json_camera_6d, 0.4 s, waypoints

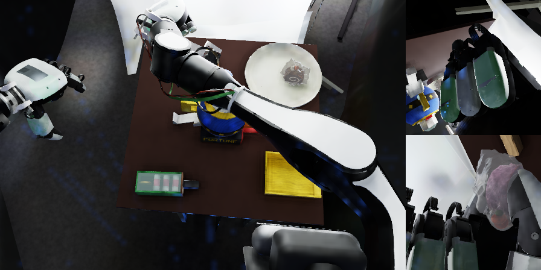R -61 -184 754, -36 39 84, 18 92 -35, 19, tips 46 93 66, 47 50 71, 21 76 6, 35 74 -10, 48 73 -25. L -302 -54 744, 51 44 74, 33 -89 31, 97, tips 27 -131 74, 27 -7 78, 20 -73 13, 36 -71 1, 49 -73 -16. Camera 767, 0 -35 -94
{"right": {"position": [-0.061, -0.184, 0.754], "rotation": [0.914, -0.025, 0.406, 0.180, 0.920, -0.349], "gripper": 0.019, "thumb": [0.046, 0.093, 0.066], "index": [0.047, 0.050, 0.071], "middle": [0.021, 0.076, 0.006], "ring": [0.035, 0.074, -0.010], "little": [0.048, 0.073, -0.025]}, "left": {"position": [-0.302, -0.054, 0.744], "rotation": [-0.799, -0.087, 0.595, 0.327, -0.894, 0.307], "gripper": 0.097, "thumb": [0.027, -0.131, 0.074], "index": [0.027, -0.007, 0.078], "middle": [0.020, -0.073, 0.013], "ring": [0.036, -0.071, 0.001], "little": [0.049, -0.073, -0.016]}}

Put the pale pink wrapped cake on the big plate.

{"right": {"position": [0.026, -0.208, 0.730], "rotation": [0.926, 0.194, 0.323, -0.072, 0.933, -0.352], "gripper": 0.001, "thumb": [0.046, 0.093, 0.066], "index": [0.047, 0.049, 0.071], "middle": [0.021, 0.076, 0.006], "ring": [0.035, 0.074, -0.010], "little": [0.048, 0.073, -0.025]}, "left": {"position": [-0.302, -0.054, 0.744], "rotation": [-0.799, -0.088, 0.595, 0.327, -0.894, 0.307], "gripper": 0.097, "thumb": [0.027, -0.131, 0.074], "index": [0.027, -0.007, 0.078], "middle": [0.020, -0.073, 0.013], "ring": [0.036, -0.071, 0.001], "little": [0.049, -0.073, -0.016]}}
